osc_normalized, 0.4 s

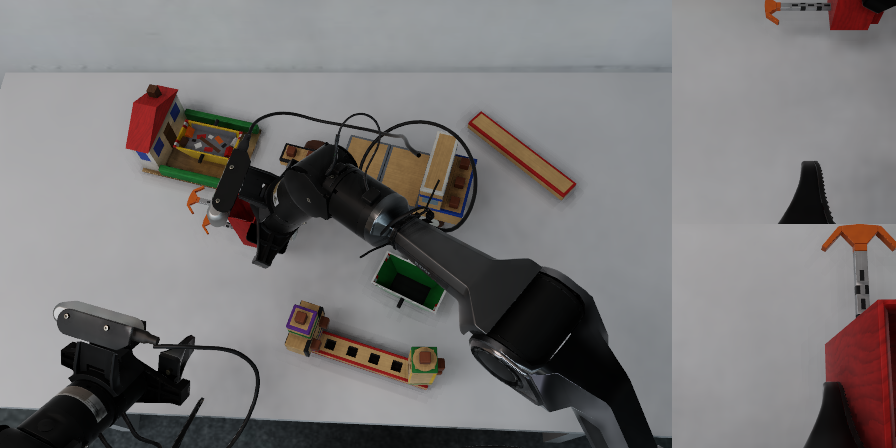R 341 142 103, 15 45 -88, 96 -27 3, 38. L 167 238 166, 68 -25 -69, -30 -95 5, 57. Camera 1 -6 849, 41 6 -91, 1 -100 -6

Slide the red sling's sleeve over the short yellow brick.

[-0.139, -0.264, 0.210, -0.012, 0.008, 0.076, 1.00, -0.061, -0.248, 0.004, -0.106, 0.089, -0.243, -0.15]
